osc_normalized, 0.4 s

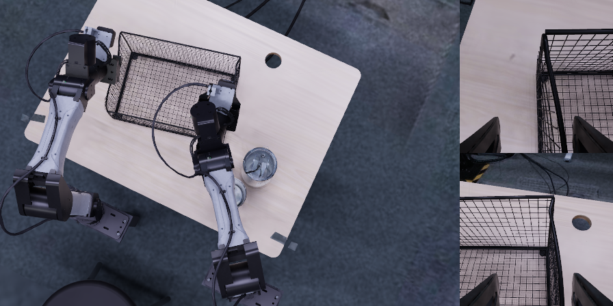R 416 32 196, 80 22 -56, 25 -97 -3, 54. L 381 343 172, 58 12 -81, 22 -97 2, 55. Camera 108 -142 1496, 14 7 -99, 44 -90 0

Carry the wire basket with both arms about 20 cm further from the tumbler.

[0.009, 0.007, -0.004, 0.012, -0.007, -0.007, 0.19, 0.008, 0.004, -0.012, 0.001, -0.008, -0.006, 0.19]
